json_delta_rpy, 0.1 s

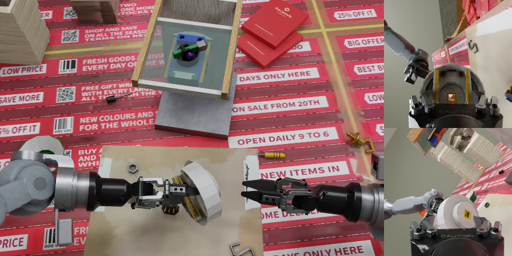R 404 -103 144, 27 96 -6, 57 -21 -79, 77. L 413 -9 111, -4 -96 -27, 20 25 -95, 72. Camera 126 24 840, 51 -6 -86, -11 -99 0

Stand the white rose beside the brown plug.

{"right": {"position": {"x": -0.1, "y": -2.1, "z": -0.3}, "grip": 0.75}, "left": {"position": {"x": 0.2, "y": -1.3, "z": 0.6}, "rotation": {"roll": 2.3, "pitch": 5.5, "yaw": 2.6}, "grip": 0.56}}
